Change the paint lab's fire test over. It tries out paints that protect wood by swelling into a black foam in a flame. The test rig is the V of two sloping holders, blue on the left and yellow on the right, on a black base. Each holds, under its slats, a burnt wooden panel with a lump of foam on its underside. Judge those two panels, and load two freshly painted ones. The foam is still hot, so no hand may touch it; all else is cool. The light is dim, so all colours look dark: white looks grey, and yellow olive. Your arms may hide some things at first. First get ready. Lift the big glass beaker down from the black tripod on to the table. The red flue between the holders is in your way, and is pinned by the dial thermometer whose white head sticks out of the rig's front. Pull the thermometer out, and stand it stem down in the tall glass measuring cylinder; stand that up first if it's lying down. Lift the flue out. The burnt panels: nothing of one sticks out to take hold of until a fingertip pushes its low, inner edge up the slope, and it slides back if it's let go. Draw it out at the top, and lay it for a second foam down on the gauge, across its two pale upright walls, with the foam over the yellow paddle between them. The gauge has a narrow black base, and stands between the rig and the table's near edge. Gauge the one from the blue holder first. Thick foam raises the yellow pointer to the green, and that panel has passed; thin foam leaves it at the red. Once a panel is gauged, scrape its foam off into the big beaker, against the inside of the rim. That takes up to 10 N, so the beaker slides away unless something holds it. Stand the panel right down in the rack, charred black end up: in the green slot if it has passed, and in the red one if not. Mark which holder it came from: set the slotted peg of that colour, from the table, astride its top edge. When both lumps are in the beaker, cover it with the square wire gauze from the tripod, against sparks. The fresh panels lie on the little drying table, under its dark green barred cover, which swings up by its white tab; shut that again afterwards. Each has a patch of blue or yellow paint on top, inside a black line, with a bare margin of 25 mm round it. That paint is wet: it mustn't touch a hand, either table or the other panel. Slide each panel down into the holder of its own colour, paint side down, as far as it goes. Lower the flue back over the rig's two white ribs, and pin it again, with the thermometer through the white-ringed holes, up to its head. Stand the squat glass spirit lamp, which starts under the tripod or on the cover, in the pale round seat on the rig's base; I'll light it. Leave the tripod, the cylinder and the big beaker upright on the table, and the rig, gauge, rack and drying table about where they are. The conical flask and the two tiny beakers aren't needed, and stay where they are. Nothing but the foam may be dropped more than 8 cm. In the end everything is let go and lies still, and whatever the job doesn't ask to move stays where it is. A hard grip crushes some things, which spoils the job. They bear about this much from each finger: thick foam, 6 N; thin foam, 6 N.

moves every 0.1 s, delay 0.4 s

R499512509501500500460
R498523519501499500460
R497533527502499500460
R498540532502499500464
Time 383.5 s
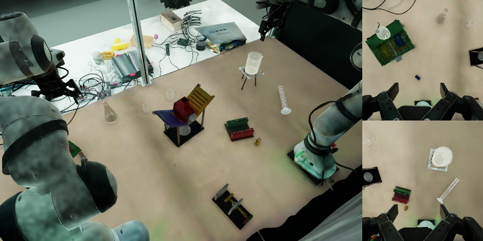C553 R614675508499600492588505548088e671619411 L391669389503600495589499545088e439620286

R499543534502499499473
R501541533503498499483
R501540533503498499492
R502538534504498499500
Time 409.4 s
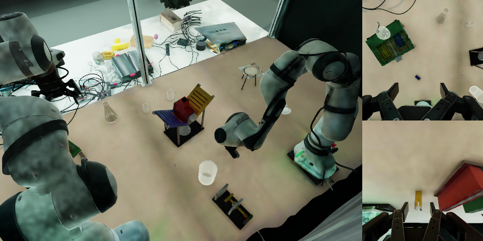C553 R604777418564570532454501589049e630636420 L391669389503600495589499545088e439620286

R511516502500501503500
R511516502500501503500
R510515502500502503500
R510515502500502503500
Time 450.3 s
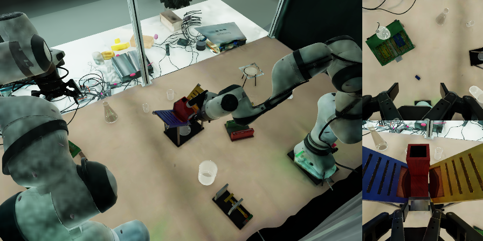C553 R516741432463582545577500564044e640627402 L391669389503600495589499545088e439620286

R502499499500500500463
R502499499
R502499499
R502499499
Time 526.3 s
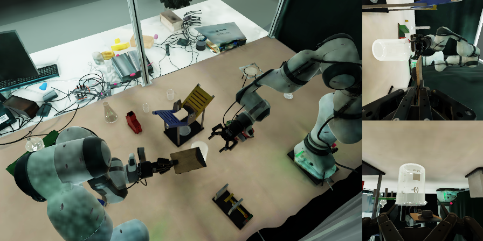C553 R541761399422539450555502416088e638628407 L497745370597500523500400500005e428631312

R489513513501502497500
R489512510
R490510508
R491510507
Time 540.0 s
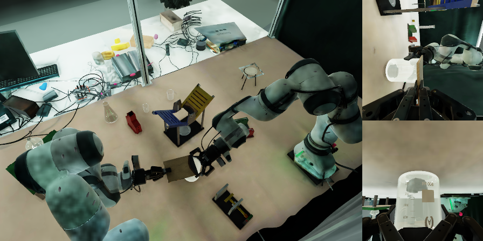C553 R510774371422542454551500414088e617644393 L488759366598502522502400499005e419640321

R506502505 L488494499499498497495
R506502505 L488494499499498497495
R507503505 L488494500499498498495
R508503506 L489494501499498498495
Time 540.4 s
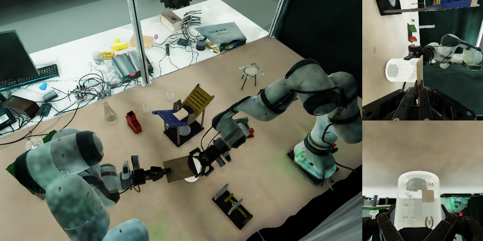C553 R510774370422542453551500414088e617644393 L488759366598502522502400499005e419640321

R509503506 L490494501499498498495
R509503506 L490494501499498498495
R509503506 L490494501499498498495
R509503506 L490494501499498498495
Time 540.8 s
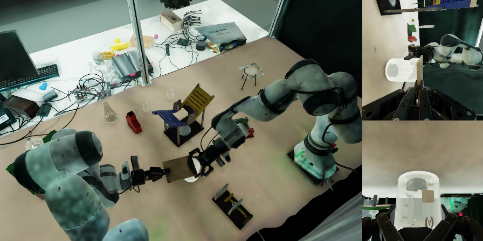C553 R509774370422542453551500414088e617645392 L487759366598502522502400499005e418640321

R509503506 L490494501499498498495
R509503506 L490494501499498498495
R509503506 L490494501499498498495
R509503506 L490494501499498498495
R509503506 L490494501499498498495
R509503506 L499491503499498498495
R509503506 L507488505499498498495
R509503506 L508473507497498497495
R509503506 L508458508496498497495
R509503506 L508453508496498497495
R508502506 L510457511491498494495
R508502506 L512464513485499491495
R508502506500501499514 L515472516480499488495
R508502506 L516477519478499485495
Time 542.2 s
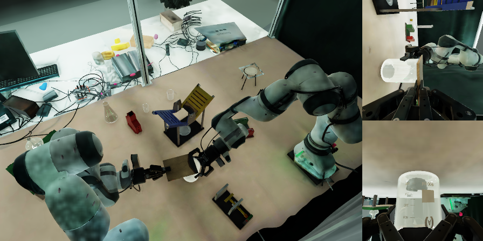C553 R509774370422542453551500414088e617645392 L488754367598499521499400501005e419639320

R518497512 L517480524477500484495
R526489516 L517482527477500483495
R530475520 L517485529477500482495
R531463522498500504500 L518486529477500482495
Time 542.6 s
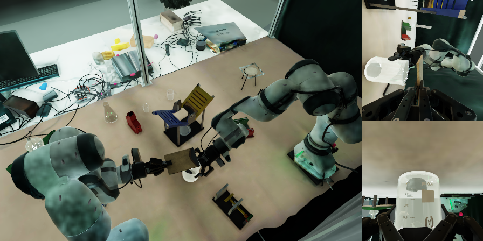C553 R510775370422542454551500414088e617645392 L490746370598495521492401514005e422635317

R532452522497499505500 L518486529477500482495
R533447521497499506500 L518486529476501482495
R525450514496498507500 L518485529476501481495
R517456507496498507500 L517485529477501481495
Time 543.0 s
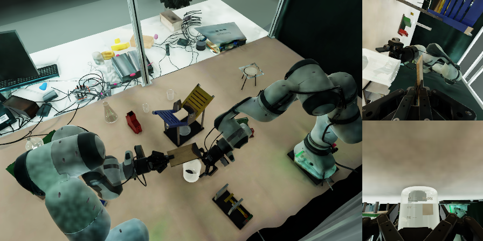C553 R517780374424547456550500413088e618644393 L493741376596486522478409536005e422637319

R509462501496498507500 L517485529477500481495
R505467499496497506500 L517485529477500482495
R516469505498498506460 L516486527479500483495
R528469511501498506460 L514486524482501485495
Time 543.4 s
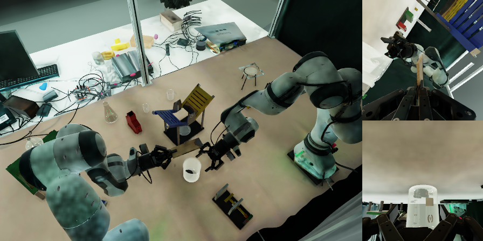C553 R524776380424548457549500413088e623639396 L496738382594477525466425556005e420641323

R539470518504499506460 L513487522484500486495
R533470515503499506460 L510489518488500490495
R535470515503499506470 L510489517488500490495
R536470516504499505479 L511489518487500489495
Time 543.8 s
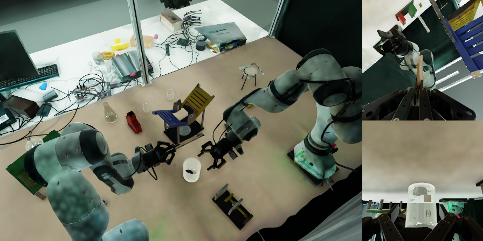C553 R528774381424548457550501413080e626636397 L500735389590469530457445571005e420645327

R541472518505499505488 L512487519486500488495
R532472515503500505500 L511489516489499490495
R533472516504500505500 L511489517489499490495
R535472517505500505500 L511489518488499489495
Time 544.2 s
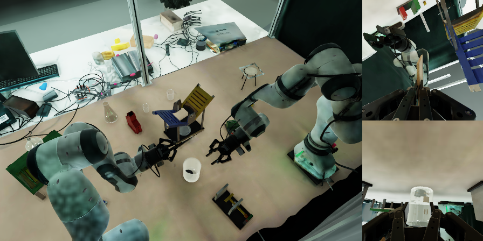C553 R538773386424551460550507414043e632632399 L502734393588465534454459578005e420646328

R540473520506500504500 L511487520486500488495
R530474516504500504500 L510489516489500491495
R529469518503500505500 L511488517488500489495
R528465521504500505500 L512488520485500488495
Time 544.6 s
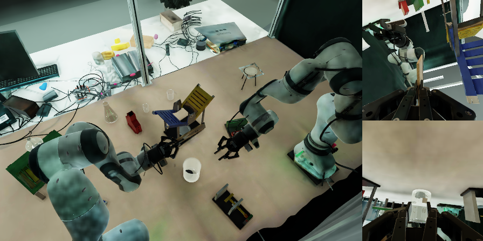C553 R549772391423553463550512414035e639628401 L503732396585462537451472583005e420647329

R524467519503500505500 L511489519486499489495
R519458522502500505500 L510491514490499492495
R515451524500500505500 L507494509494499495495
R505443525498500506500 L505496507497499497495
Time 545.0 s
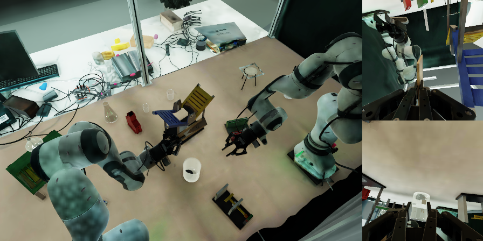C553 R559770396424555466550517415035e647624404 L505730400582460541450487586005e420648330

R496437525495501506500 L505496506498499498495
R492442519494501506500 L505496506
R487443516493501505500 L505496505
R482444515492501504500e544498499 L504498503
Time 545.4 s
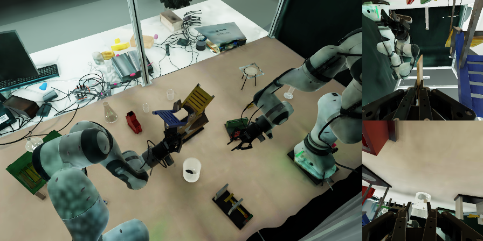C553 R566765402424556468551521416035e657621407 L507729402579458544451498587005e420648330

R477443517491501504500e538499498 L502500502
R480453515493501503500
R478453514493501503500
R477452513493500502500
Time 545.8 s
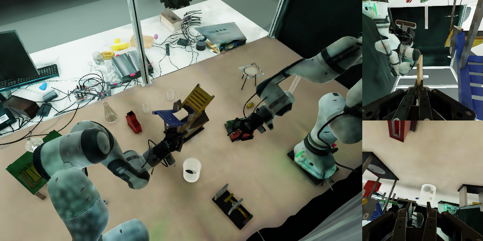C553 R564753408423553465551519416035e670619409 L507727404578457545450500586005e421648331

R474448515492500502500
R478454513493500503500
R478453515493501503500
R478452516492500503500
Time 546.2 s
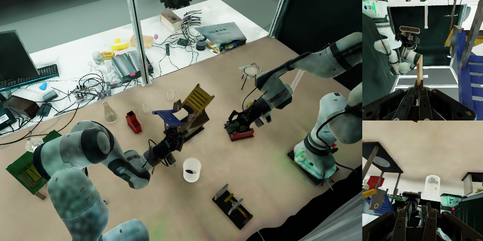C553 R559743412422550462550514415035e676619409 L508727404578457546450500586005e421648331

R476448516491500503500
R479453514492500503500
R481456511492500503500
R485460509492499503500
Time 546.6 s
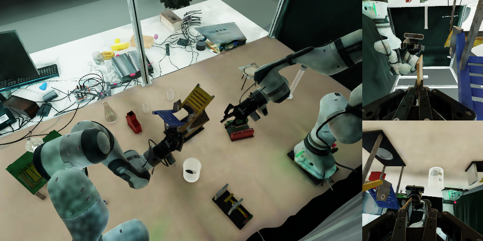C553 R553733415422548460551510414035e679619409 L508728404578458546450500586005e421648331

R486462508493499503500
R488465508493499503500
R490468506494499503500
R492472505494499503500
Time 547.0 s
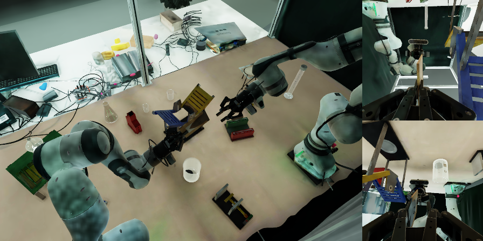C553 R547724419422546458550506414035e679619409 L508728404578458546450500586005e421648331

R493474504495498503500
R494475504495498502500
R494475504495498502500
R493476504495499502500
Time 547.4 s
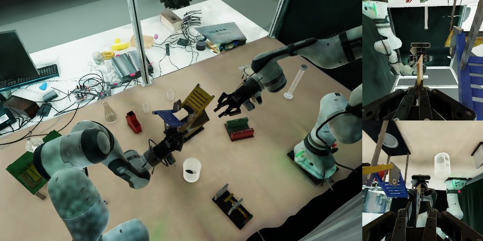C553 R544719421421544457550504413035e679619409 L508728404578458546450500586005e421648331

R495478503495499502500
R496481502496499502500
R498483502496498502500
R498484501496498502500
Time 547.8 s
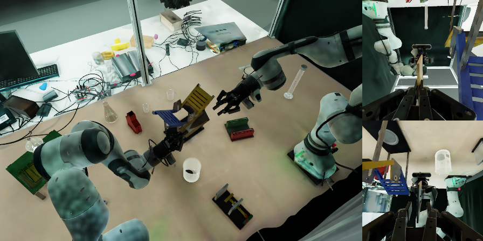C553 R542716422421543456550503413035e680619409 L508728404578458546450500586005e421648331

R498485501497498502500
R498485501497498502500
R499487502497499501500
R500491501
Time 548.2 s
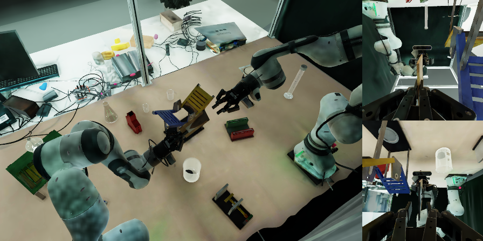C553 R542715423421542456550502413035e680619409 L508728404578458546450500586005e421648331

R501495500
R501497499
R501498498
R501499499
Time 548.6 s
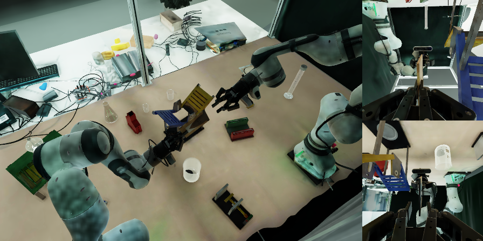C553 R541712423421540454551500414035e680619409 L508728404578458546450500586005e421648331

hold
hold
hold
R501501499
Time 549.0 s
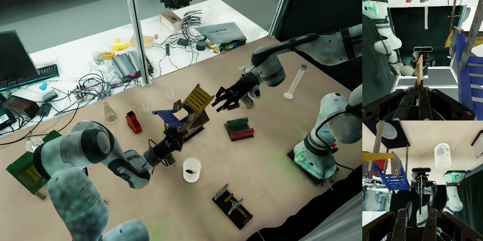C553 R541711423421540453551500414035e680619409 L508728404578458546450500586005e421648331

R501501499
R501501499
R501501499
R501501499
R492506493
R483512488500500501500
R476516484
R471519484500501502500
R470520487
R473515494
R475513497
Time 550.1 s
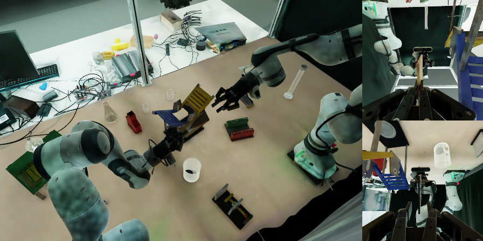C553 R540711422421539453551499414035e679619409 L508728404578458546450500586005e421648331

R476510498
R477509497
R477509496501501502500
R478509496
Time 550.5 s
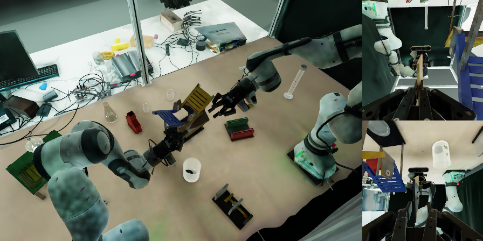C553 R536715417421538452551498414035e674619409 L508728404578458546450500586005e421648331

R478510497
R479510497501501502500
R481509498
R483507499
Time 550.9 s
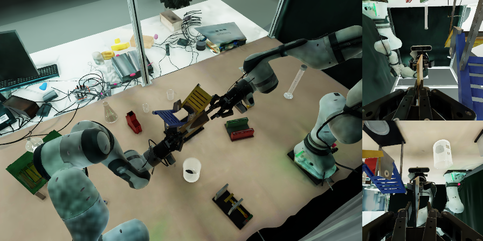C553 R533716416421538452551499414035e670619409 L508728404578458546450500586005e421648331

R485506500
R486505500
R487504500
R487504500
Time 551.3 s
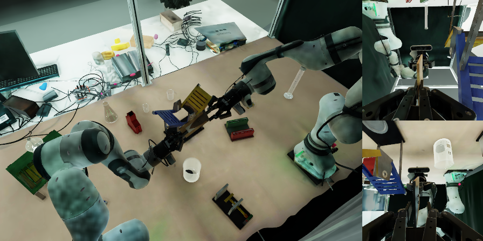C553 R531718415421538452551498414035e667619409 L508728404578458546450500586005e421648331

R489505500
R492505500
R495503500
R498501501500500501464
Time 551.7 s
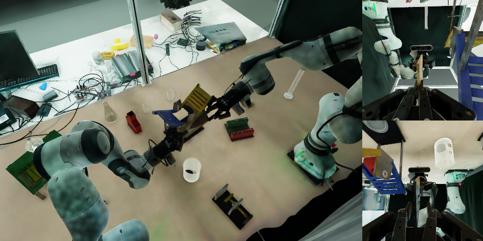C553 R530718415420537452551499414035e666619409 L508728404578458546450500586005e421648331

R500499501500500501464
R502498500499500500467
R502498501499500500477
R502498501499500500486
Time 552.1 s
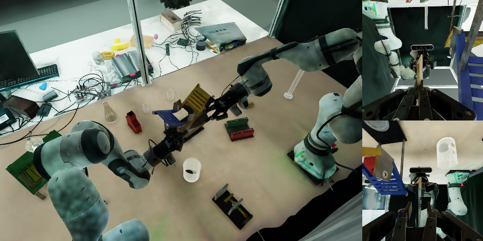C553 R527720415420537453551500414034e663620409 L508728404578458546450500586005e421648331

R503498501499500500494
R503498501499500500494
R503498501499500500494
R503498500
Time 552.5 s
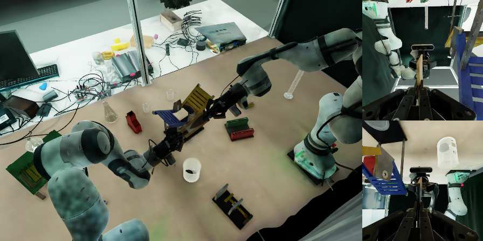C553 R527720415420537453551500414006e662620409 L508728404578458545450500587005e421648331

R503498500
R503498500
R503498500
R503498500
R503499500
R503499500
R502499500
R502499500
R502499500
R502499500
R502499500
hold
L498501500
L498501500
L498501500
L498501500
L498501500499499500535
L498501500499499500535
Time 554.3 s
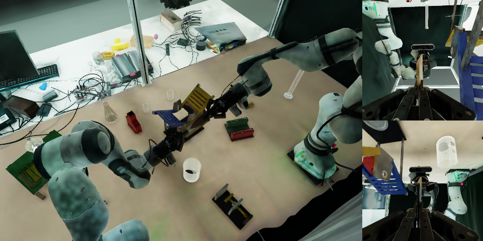C553 R527719415420536453551499414006e663620409 L508727404578457545450500587005e421648331

L498501500499499500533
R499501499 L501499500500500500522
R497503497 L504498500500500500513
R496504497 L505497500
R496504497 L505497500
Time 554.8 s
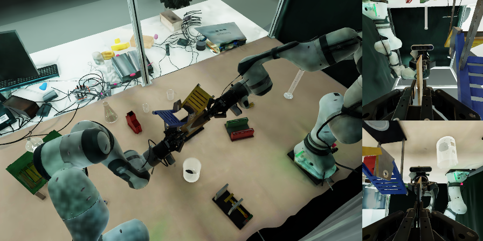C553 R528719415420536453551500414006e663620409 L507728404578458546449500586023e421648331

R496504497 L505498500
R496504497 L503498500
R496504498
R496504499
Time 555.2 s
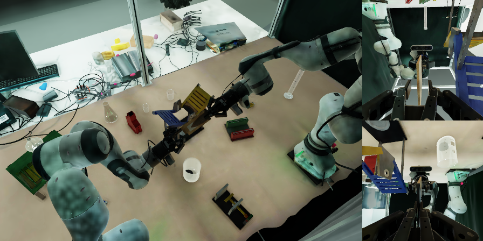C553 R529718416419536453550500414006e664620409 L507728404578458546449500586040e421648331

R496503501
R496501502
R496499502
R497498502
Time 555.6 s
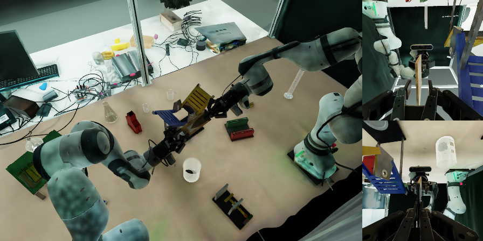C553 R529719415420536452551500414006e664620409 L508727404578458546449501586040e421648331

R498498502 L489508493
L477514486
L476515486
L468516481
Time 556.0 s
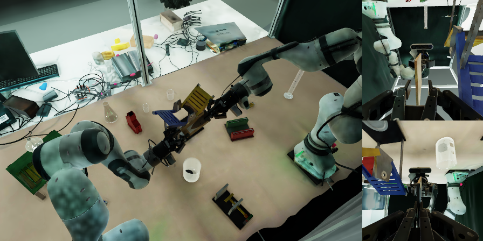C553 R528719415420537452551500414006e663620409 L508727404578458546449500586040e421648330

L464516477
L470512480502501497500
L479507485502501496500
L489503491502501496500
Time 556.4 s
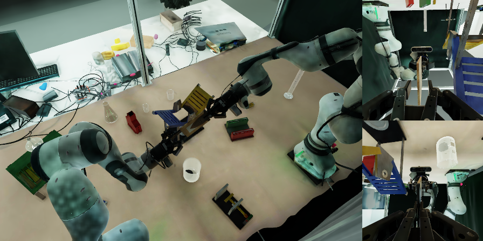C553 R528719415420537452551500414006e663620409 L504731402579460547448500586040e420648330

R513504508503502494494 L496501494502502496500
R526508515505504488494 L498500494502502496500
R531507515506504487494 L498500495502502496500
R540504514506503486494 L498500495502501496500
